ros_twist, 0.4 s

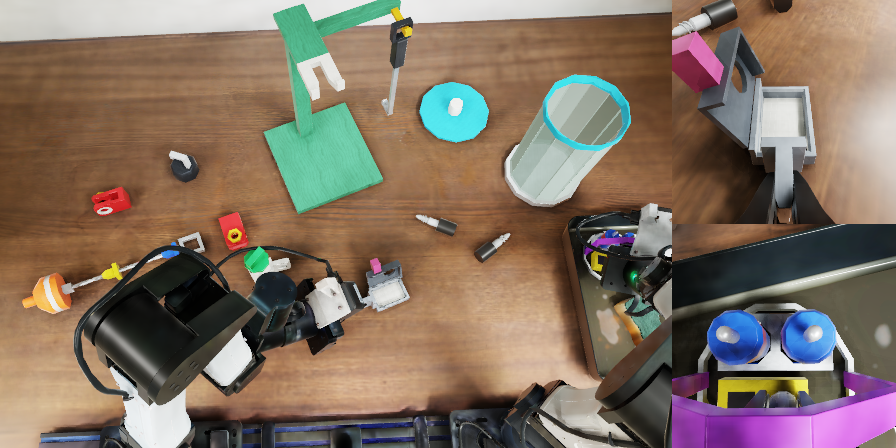R 248 -446 38, 49 -13 -86, -24 -97 1, 15. L 199 -25 27, 30 -83 -47, -94 -35 1, 9. Camera -1 5 890, 36 0 -93, -4 -100 -1

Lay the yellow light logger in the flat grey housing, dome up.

right_twist: {linear: {x: -0.010, y: 0.000, z: 0.020}, angular: {x: 0.01, y: 0.01, z: 0.00}}
right_gripper: {position: 0.000}
left_twist: {linear: {x: 0.000, y: 0.000, z: 0.000}, angular: {x: 0.00, y: 0.00, z: 0.00}}
left_gripper: {position: 0.000}
